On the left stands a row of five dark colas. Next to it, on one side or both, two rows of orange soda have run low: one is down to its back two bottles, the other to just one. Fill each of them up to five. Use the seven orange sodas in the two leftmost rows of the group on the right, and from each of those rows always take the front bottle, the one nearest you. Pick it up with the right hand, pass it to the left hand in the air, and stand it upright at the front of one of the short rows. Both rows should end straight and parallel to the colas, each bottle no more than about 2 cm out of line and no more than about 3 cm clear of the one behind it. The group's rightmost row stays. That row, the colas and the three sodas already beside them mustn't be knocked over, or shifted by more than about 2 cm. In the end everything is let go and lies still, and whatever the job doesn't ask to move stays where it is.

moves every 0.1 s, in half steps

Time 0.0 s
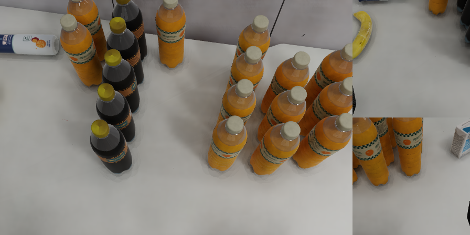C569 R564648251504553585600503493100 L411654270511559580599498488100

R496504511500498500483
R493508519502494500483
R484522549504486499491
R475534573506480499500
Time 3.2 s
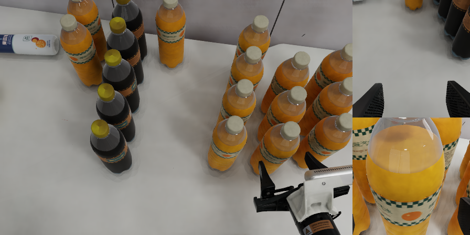C569 R547676297484541590598496520083 L418654272525563574595497470052

R488512567513502506500 L577476516493548495500
R492504550511502504500 L579474516493548495500
R494500537509502505500 L583474515495550495500
R498494523507502505466 L587474514495550497500
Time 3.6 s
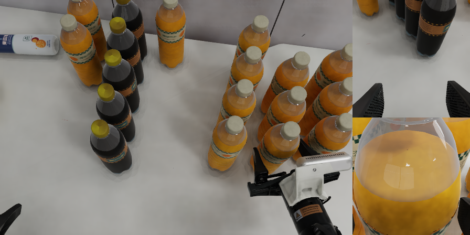C569 R546679304483538591598496520077 L430651274545566561583494445052

R499490516505502503466 L589474514495550497500
R498480511505500503479 L593474514496550499500
R497472509505500503488 L597472513496550499500
R490452487503492504488 L601472514498548500500
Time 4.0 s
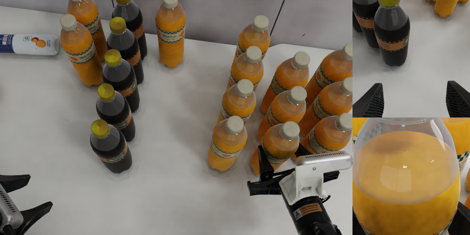C569 R546679304483539591598496520062 L444648276559569543565492424052

R481432469505486503488 L603474514498548500500
R458422442509472505490 L609474513500548502500
R442414426515464506490 L615474512500548502500
R412426429517454507490 L619474509502548502500
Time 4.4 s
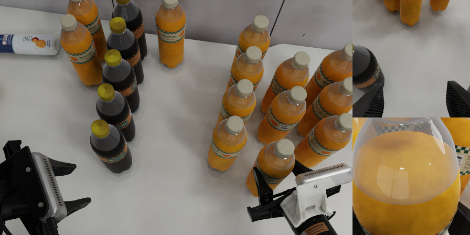C569 R540674292470543585594497535062 L461644279566571525542493410052

R391438436515448508490 L619474511503546504500
R370448458516446510490 L617474510505544503500
R360448476516448512490 L615476508504544501500
R363446493516454514490 L604482504504538501500
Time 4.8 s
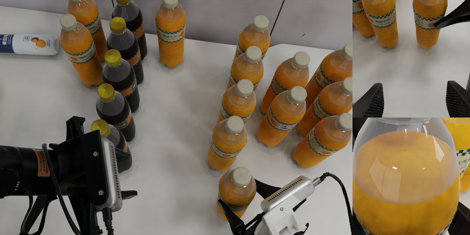C569 R522675281446547570578497562062 L480641282568573510519496402052

R369438507519460517490 L593482501504536501500
R387432516519468519490 L573486499502528502500
R400432518519474519490 L558490497500524502500
R424434518517482520490 L541494493498518500500
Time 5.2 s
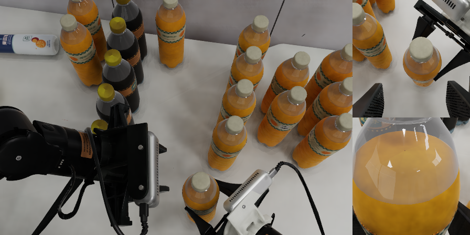C569 R507675279434546559566498575062 L492639284568574502504499400052

R440436518517488520490 L531496493498514500500
R458436519517494520490 L519498491498508498500
R469436521515498518490 L513498492
R475436522517500518490 L507498491
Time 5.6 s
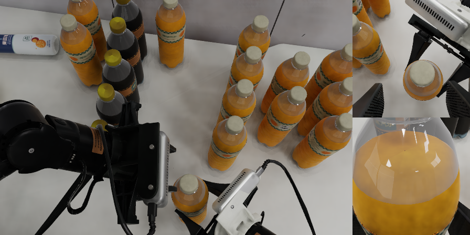C569 R503675279432546557563498578062 L494639283568574499500499400052

R477436522515500518490 L507498493
R479438522515500518490 L507498493
R481438523515500518490 L507498493
R483444519515500516490 L505498495
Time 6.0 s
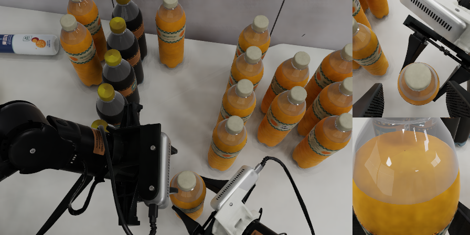C569 R502671280430542558563497578062 L495639283568573498499498400052

R488458512510500513490 L504498497
R495476507505500507490
R498492502
hold
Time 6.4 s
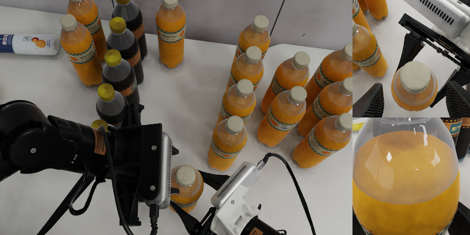C569 R500667282428537559563497578062 L495639283568573498499498400052

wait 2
L506508499
L512514498
L526528500
L535538503
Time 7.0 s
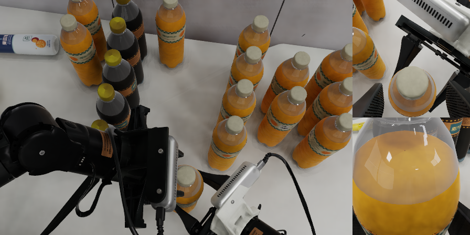C569 R500667282428537559563497578062 L498641282568573497498498400052

L531538503
L523530502
L512516502502498500463
L505508503502498500463
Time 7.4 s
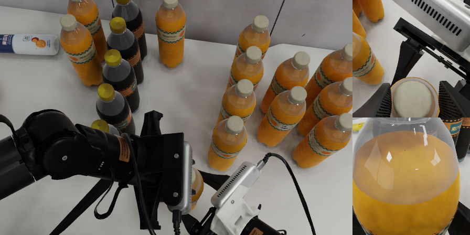C569 R500667282428537559563497578062 L501645282568573497498498400035

L501506504502498500476
L500506500500500502487
L500506500500500502487
L500506500500500500487
R502500500500500500534 L500506500
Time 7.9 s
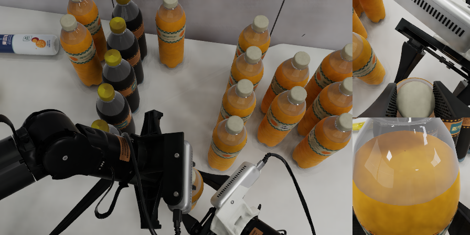C569 R500666282428536559563497578067 L501646282568574497498498400030

R502500500500500500534 L500506500
R502508498498500498524
R511538490490502489505 L505474505505498493490
R513544490490502487500 L507462509506496489490
